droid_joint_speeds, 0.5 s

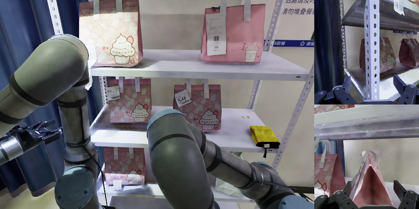R joints 16 -145 -148 -66 -6 178, 325 -4 204, 93 36 0, 36 -93 0, 88. L joints 24 -86 -130 -144 49 179, 250 534 517, 91 -42 0, -42 -91 0, 88. Camera -349 10 966, 87 14 -47, 16 -99 0

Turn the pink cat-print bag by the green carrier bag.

[-0.22, 0.05, 0.11, -0.18, -0.19, 0.01, 0.00, 0.00, 0.00, 0.00, 0.00, 0.00, 0.00, 0.00]
